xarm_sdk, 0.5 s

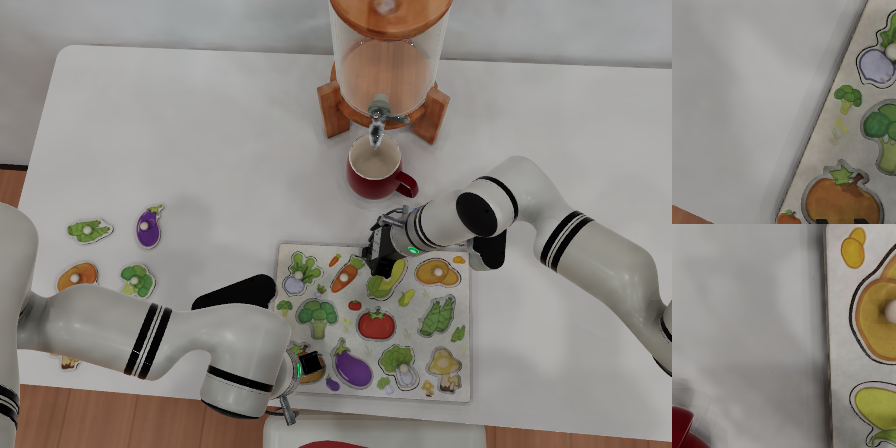R 350 10 16, 5 39 -92, -99 13 0, 0. L 169 120 48, 0 -1 -100, 35 -94 1, 22. Camera 156 18 836, 28 5 -96, 0 -100 -5
right.set_servo_cartesian([349.5, 9.9, 16.0, 179.8, 23.4, -97.8])
right.set_gripper_position(0)
left.set_servo_cartesian([169.4, 119.9, 47.8, 179.6, -0.2, 20.5])
left.set_gripper_position(315)

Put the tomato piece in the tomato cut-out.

right.set_servo_cartesian([349.5, 9.9, 16.0, 179.9, 23.3, -97.6])
left.set_servo_cartesian([164.1, 275.2, 43.6, 179.8, 0.1, 7.5])
left.set_gripper_position(320)
